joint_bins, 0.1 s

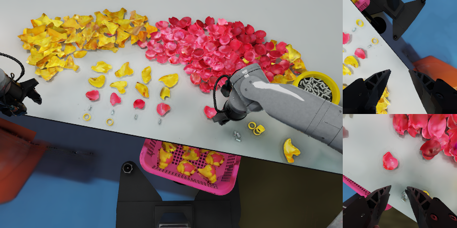R joints -17 -37 -5 -104 135 58 -54, 373 -180 62, 1 4 -100, 43 -90 -3, 39. L joints -1 -13 12 -84 10 -42 -74, 389 457 132, 0 0 -100, -64 76 1, 43. Camera 129 1 853, 32 1 -95, 1 -100 -1

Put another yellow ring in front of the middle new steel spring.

154 132 96 130 105 127 162 125 128 128 128 128 128 128 128 139
